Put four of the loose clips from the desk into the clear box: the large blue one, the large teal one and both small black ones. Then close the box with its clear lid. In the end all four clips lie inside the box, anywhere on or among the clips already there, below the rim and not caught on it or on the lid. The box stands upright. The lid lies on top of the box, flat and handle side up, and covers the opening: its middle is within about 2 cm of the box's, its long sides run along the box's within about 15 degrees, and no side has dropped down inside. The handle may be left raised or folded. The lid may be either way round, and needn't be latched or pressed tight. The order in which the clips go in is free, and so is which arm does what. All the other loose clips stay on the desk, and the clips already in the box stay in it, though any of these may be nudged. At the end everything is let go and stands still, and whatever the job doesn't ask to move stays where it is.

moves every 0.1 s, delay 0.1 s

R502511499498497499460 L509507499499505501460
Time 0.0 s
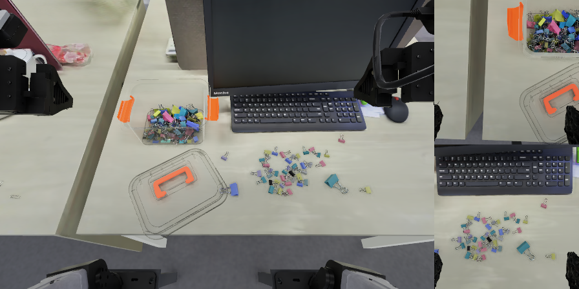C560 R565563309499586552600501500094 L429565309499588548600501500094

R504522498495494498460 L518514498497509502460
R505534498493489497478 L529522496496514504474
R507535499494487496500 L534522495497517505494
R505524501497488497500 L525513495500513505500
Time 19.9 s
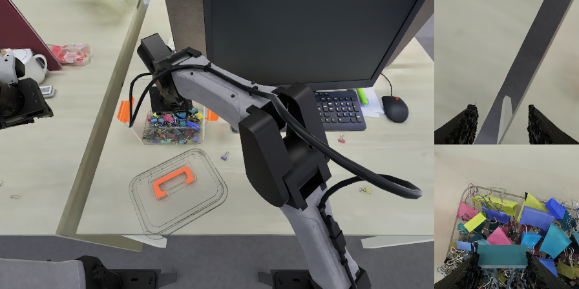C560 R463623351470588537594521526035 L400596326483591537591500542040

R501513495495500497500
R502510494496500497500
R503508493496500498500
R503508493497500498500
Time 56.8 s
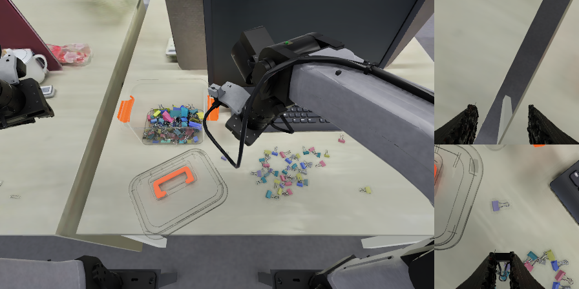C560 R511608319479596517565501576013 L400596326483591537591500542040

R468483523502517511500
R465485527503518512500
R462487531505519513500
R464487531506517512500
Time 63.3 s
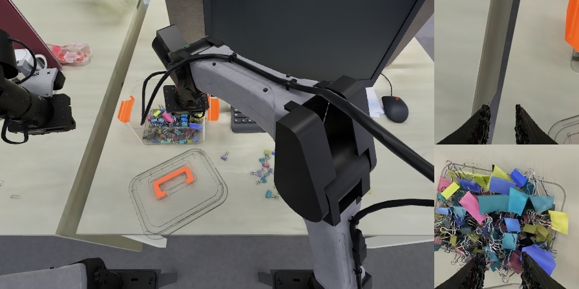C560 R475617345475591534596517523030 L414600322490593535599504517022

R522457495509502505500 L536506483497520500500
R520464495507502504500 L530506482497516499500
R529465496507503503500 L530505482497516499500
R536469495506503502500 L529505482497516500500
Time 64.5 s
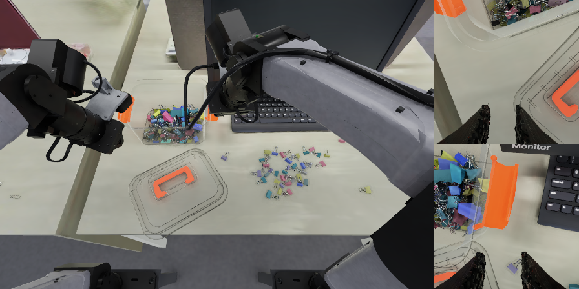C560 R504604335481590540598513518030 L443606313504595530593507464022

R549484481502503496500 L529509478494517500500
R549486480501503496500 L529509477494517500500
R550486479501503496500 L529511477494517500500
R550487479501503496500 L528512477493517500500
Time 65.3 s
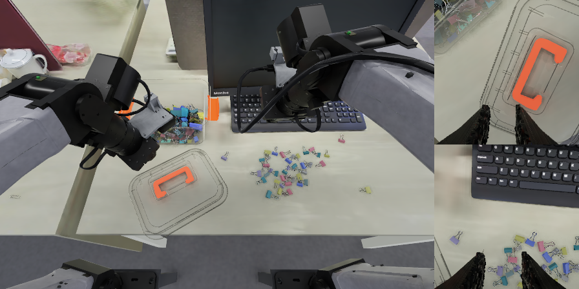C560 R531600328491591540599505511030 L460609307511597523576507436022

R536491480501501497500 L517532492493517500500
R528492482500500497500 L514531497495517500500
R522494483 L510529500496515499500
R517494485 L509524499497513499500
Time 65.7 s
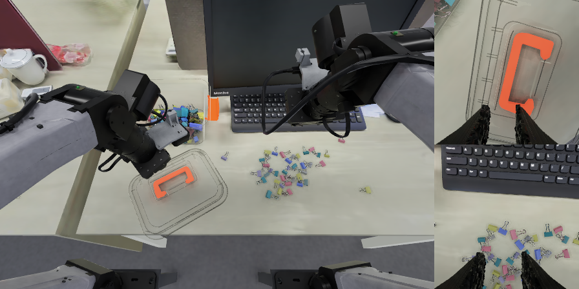C560 R544598324497592539600500508030 L465619305511598513564503423022

R511494487 L507520499497512499500
R506494489 L506517498497511498500
R503494490 L505517497497509499500
R502495490 L503516495496508499500
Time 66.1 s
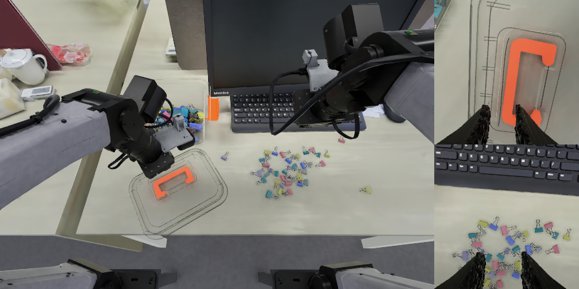C560 R547598323498592539600498508030 L467624307512599512556503417022

R502494493 L502516495496507499500
R500496496 L502516495496507499500
L501516494496506499500
R498502499 L501513493496505499500
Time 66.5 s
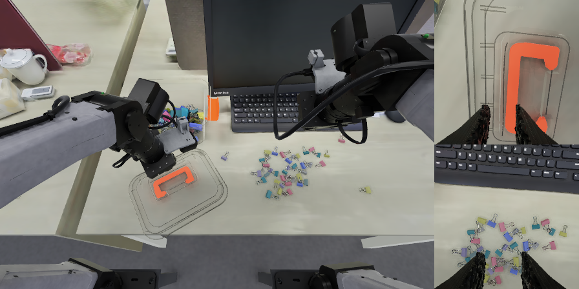C560 R548596321498591541600498508030 L467627308513599511550503414022

R498502500 L500510493496503498500
L500508492496502498500
L500508492496501498500
L500508491495501499500
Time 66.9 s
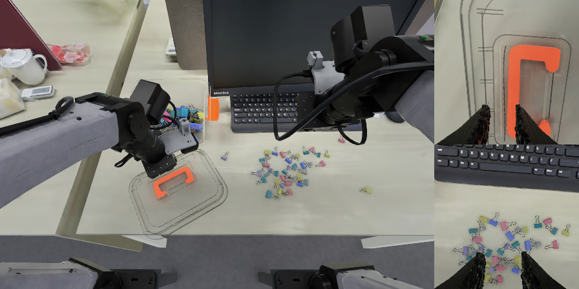C560 R548596320497592540600499508030 L468628308513599511548503412022

L500508491495501499500
L500506492496501499500
L499504494497500499500
L499501497
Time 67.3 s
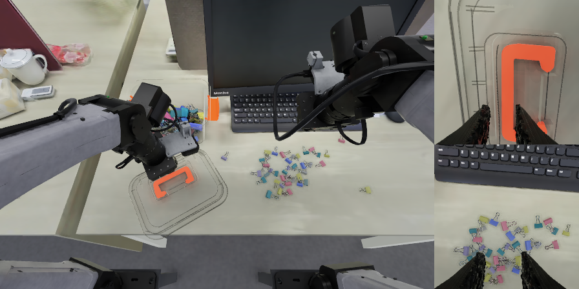C560 R548596320497592540600499508030 L468629307514599508547501412022

hold
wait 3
L501507499
L501513498
L502515499500499501500
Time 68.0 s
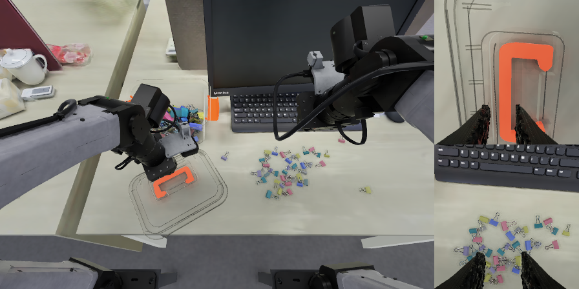C560 R548596320497592540600499508030 L468630306515599507547499412022

L503514502
L504510505
L503510506503498500500
L503506505502498500500
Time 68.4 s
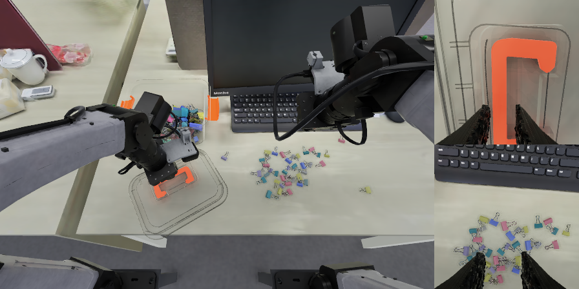C560 R548596320497592540600499508030 L468634305514599505547498412022

L502507505
L503507505
L503509504
L502507503
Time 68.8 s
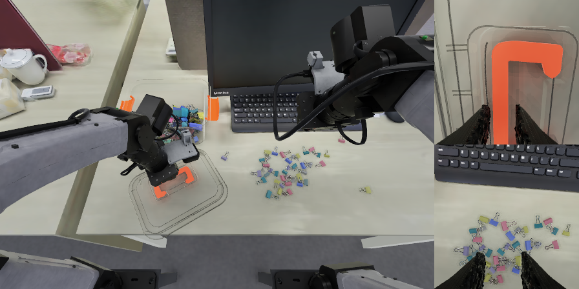C560 R548596320497592540600499508030 L468637305514599505547498412022

L502505503
L502502504
L502501503
L502501503
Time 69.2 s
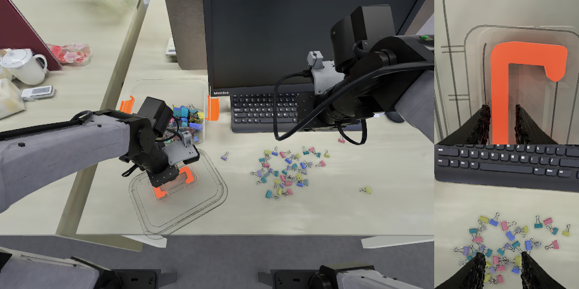C560 R548596320497592540600499508030 L468638305514599505547498412022

L502501502
L502501502
hold
hold
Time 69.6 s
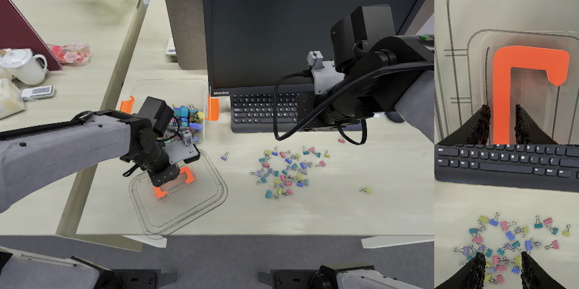C560 R548596320497592540600499508030 L468638306515599506548498412022

hold
hold
hold
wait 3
L499500500501500500479
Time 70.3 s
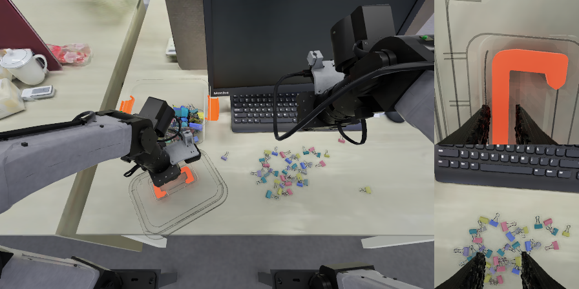C560 R548596320497592540600499508030 L469638306515599506549498413022

L499500500500500500479
L499500499500500500490
L499500499500500500490
L499500499500500500490
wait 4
L499498499506501503490
L499496499512501507490
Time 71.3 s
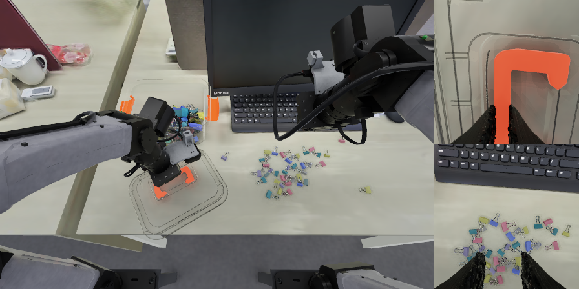C560 R548596320497592540600499508030 L469638306515599506549498413012

L499493500517500510490
L500493501519500511490
L499494502516499510490
L498495503512498508490
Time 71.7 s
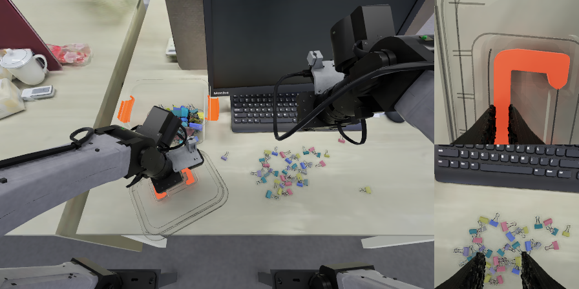C560 R548596320497592540600499508030 L469637305507597523546517413012

L498489501507498505490
L496481498504498503490
L496470494502501502490
L498459492502503501490
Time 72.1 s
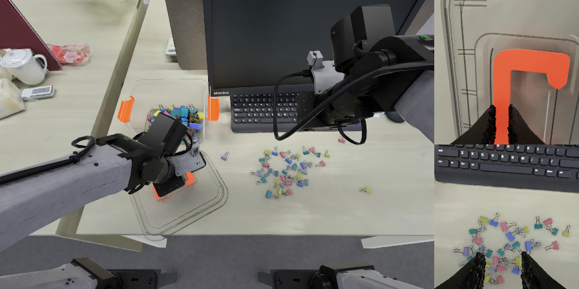C560 R548596320497592540600499508030 L469635304503596529545524414012

L501450492503506500490
L503445494503508500490
L503442495503509500490
L502442493501510500490
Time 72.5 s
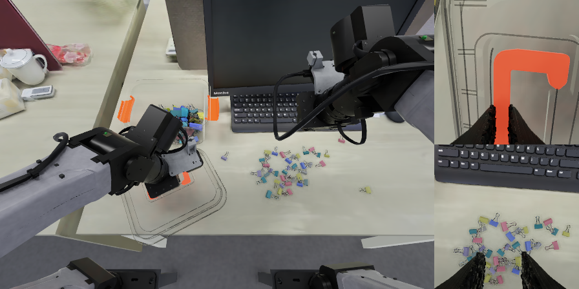C560 R548596320497592540600499508030 L468624301503595530542526413012

L502443494501511500490
L502442494500512500490
L502446500500512499490
L502449505500512498490
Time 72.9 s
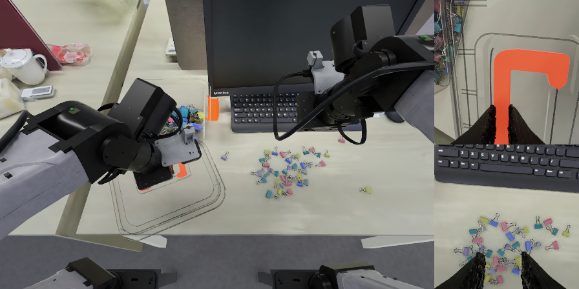C560 R548596320497592540600499508030 L468611301503595531535528411012

L501463519499512498490
L500476530498512499490
L502488528498511499490
L504491530499512498490
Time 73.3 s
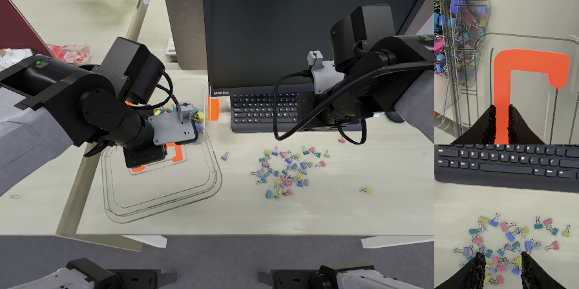C560 R548596320497592540600499508030 L468600307506595530527528408012

L506489536501513496490
L506487535502511496490
L506489539502511496490
L508489542503512495490
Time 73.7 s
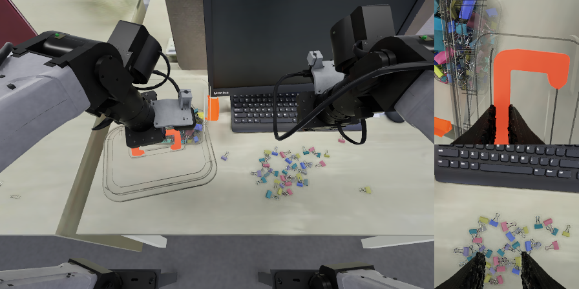C560 R548596320497592540600499508030 L466602317506597525518524405012

L508488538504510495490
L506489539504511495490
L507489541504512495490
L507488547504512495490
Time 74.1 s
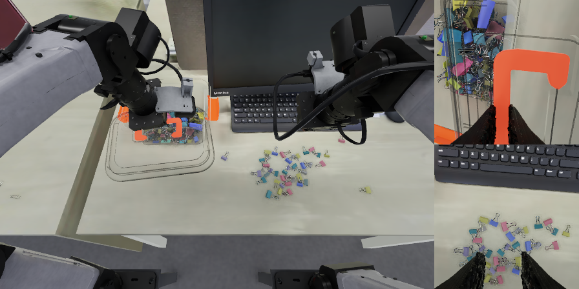C560 R548596320497592540600499508030 L466603326508597524512523403012

L506491546503511495490
L505492540502510496490
L505491536502509496490
L504492532501507496490
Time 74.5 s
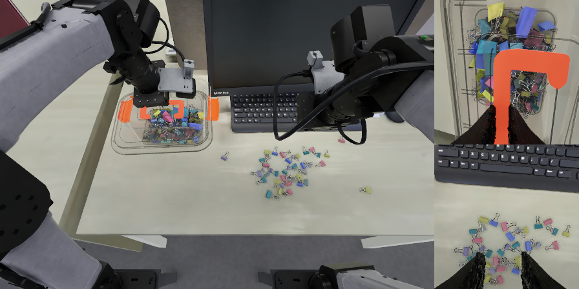C560 R548596320497592540600499508030 L467603342512596526504526403012

L504492528500505496490
L504493519499504496490
L503493515499503496490
L503493512499503497490
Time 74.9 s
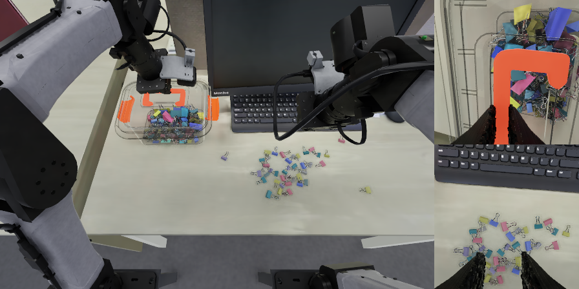C560 R548596320497592540600499508030 L467603351513596526501527404012

L503493513499502497490
L503494511499502496490
L502494509499502496490
L502494508499502496490
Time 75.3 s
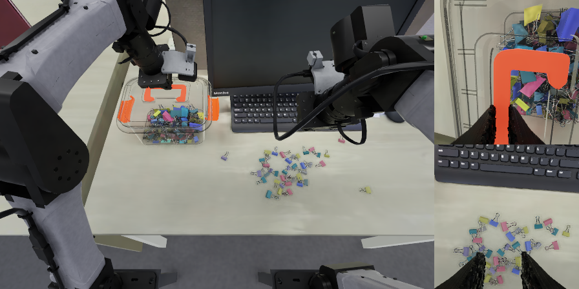C560 R548596320497592540600499508030 L467603355513596526500526403012

L502493509500502496490
L503494510500502497490
L503494508500502497490
L503494506500502497490
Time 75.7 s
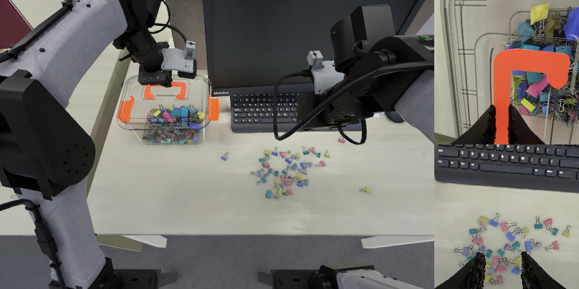C560 R548596320497592540600499508030 L467604358513596526500526403012

L503494504500502496490
L503493503500501496490
L504493503500501496490
L504493503500501496490
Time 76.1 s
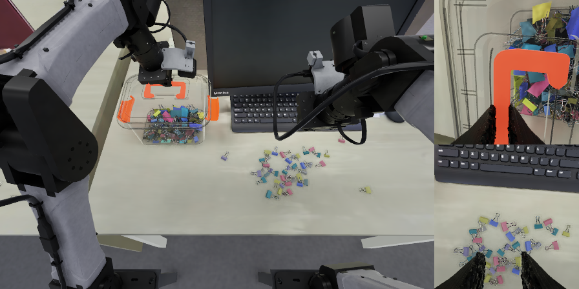C560 R548596320497592540600499508030 L467604358513596525500525403012

L504493503500502496490
L504494502501502496490
L504496501501501497490
L504498500
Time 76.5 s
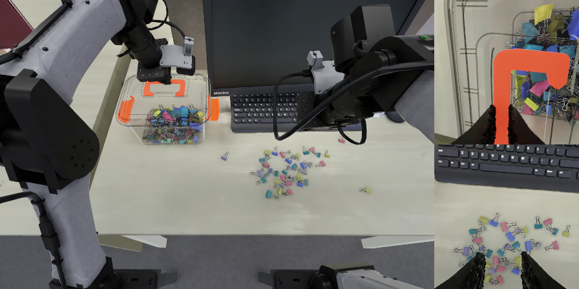C560 R548596320497592540600499508030 L466603359515596525500525403012

L504498500
L503499500
L501499500
hold
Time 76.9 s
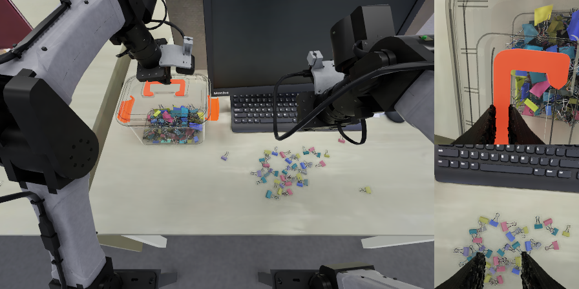C560 R548596320497592540600499508030 L466602359516596525500525403012

hold
L501504499
L501507499
L501507499
L500503502
L500501503504500500490
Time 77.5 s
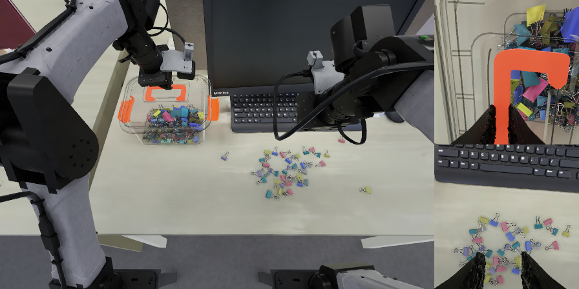C560 R548596320497592540600499508030 L467606358516596521500522402012

L500499504504500500490
L500498504504500501490
L500502504504500501490
L500502504504500501490
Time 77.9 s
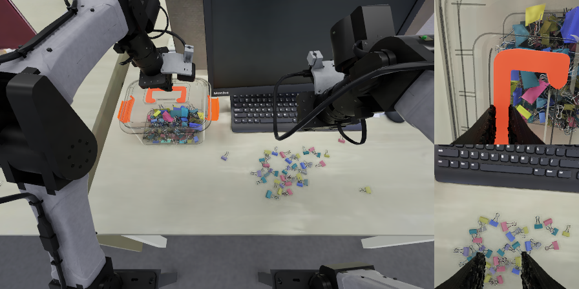C560 R548596320497592540600499508030 L467607357517596522500522402012

L500502504504500501490
L500503504
L500503504
L500503504
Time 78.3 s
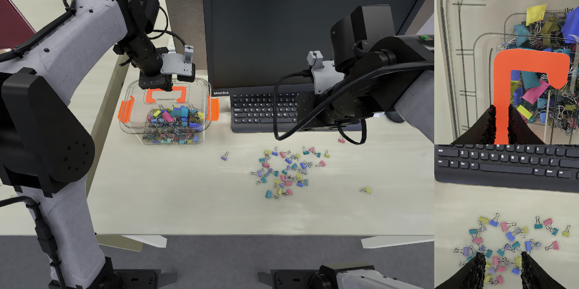C560 R548596320497592540600499508030 L467607357517596523500523403012

L500503504
L500503504
L500503504
L500502504
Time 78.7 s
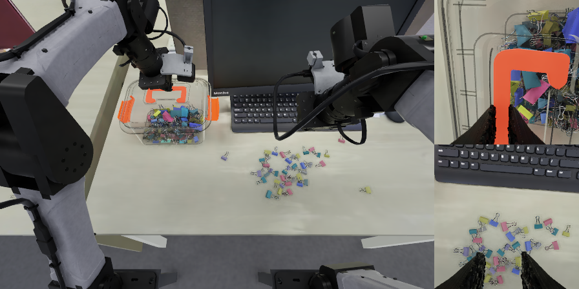C560 R548596320497592540600499508030 L467607357517596524500524403012

L500503504
L500502504
L500502504
L500502504
L500503504
L500502504501500501514
L500502504501500501511
L499502503501500501508
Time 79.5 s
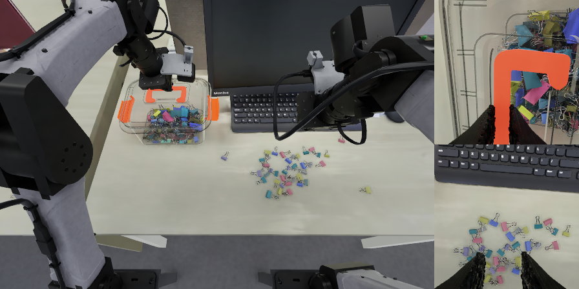C560 R548596320497592540600499508030 L467607358517595526500526403018

L497503497
L495504494496499502500
L495504494496499502500
L494494491496499502500
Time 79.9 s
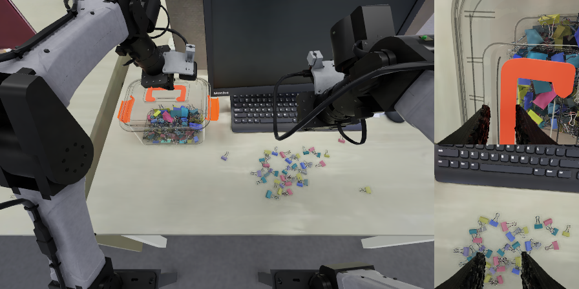C560 R548596320497592540600499508030 L468607360518594528500528404022

L493482489497500501500
L491471480
L490465472
L490465465
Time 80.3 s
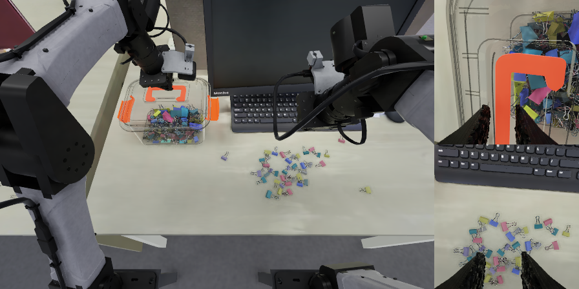C560 R548596320497592540600499508030 L467606358517595525499526403022

L490462463
L491463467
L492470473
L494478476
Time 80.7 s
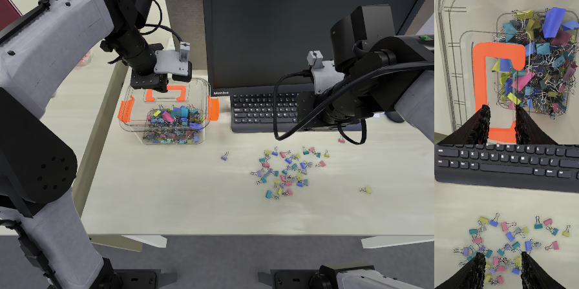C560 R548596320497592540600499508030 L466600351516595525499525403022

L494482479
L494481479
L494479481
L494478481
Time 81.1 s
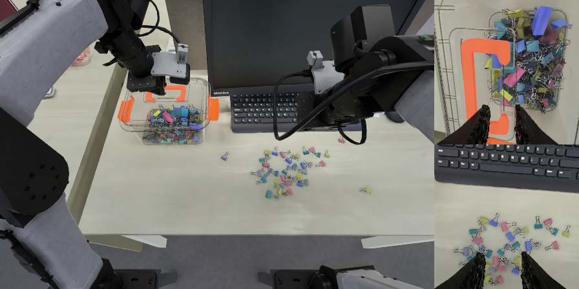C560 R548596320497592540600499508030 L465599347516596524499524403022

L494478481
L495480483
L495482485
L496484487
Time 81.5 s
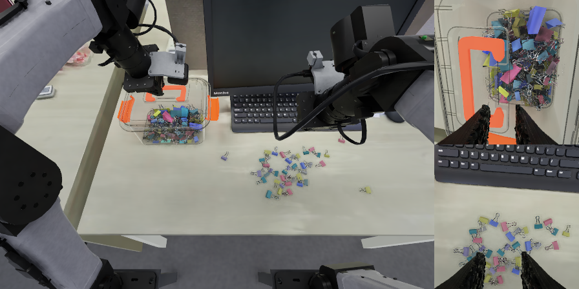C560 R548596320497592540600499508030 L465597345516596524499525403022

L496485487
L496484488
L495484488
L497484490
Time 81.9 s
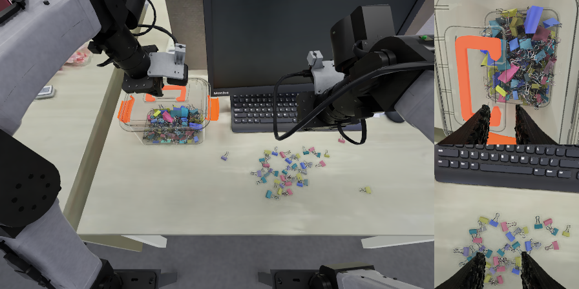C560 R548596320497592540600499508030 L464596344516596524499525403022

L497490493
L498498497
L499504500
L500504501
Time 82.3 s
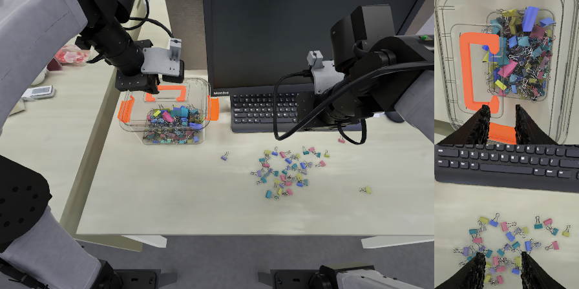C560 R548596320497592540600499508030 L464592342517595526499527404022

L501504501
L501503502
L501503502
L501503502
L501503502
L502503502
L502503501
L502502502
L502502501
L502502501
L501502501
L501501501
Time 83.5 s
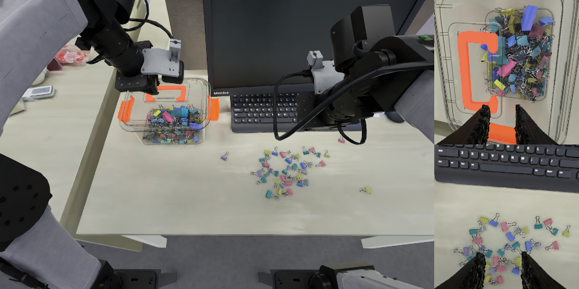C560 R548596320497592540600499508030 L463592341517595525499526403022

hold
hold
hold
hold
